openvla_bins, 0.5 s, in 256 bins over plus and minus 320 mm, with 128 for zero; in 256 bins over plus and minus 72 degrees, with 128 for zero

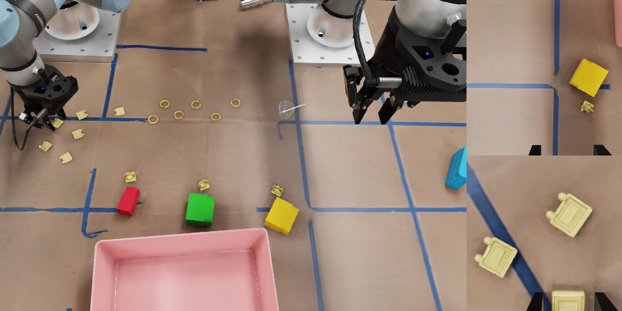R -432 -85 928, -6 49 87, -46 76 -46, 36. L 207 -61 575, -7 54 84, -100 0 -8, 36. Camera 804, 6 -49 -87

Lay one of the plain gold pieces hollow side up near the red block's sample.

128 128 128 128 128 129 88 128 128 128 128 128 128 104
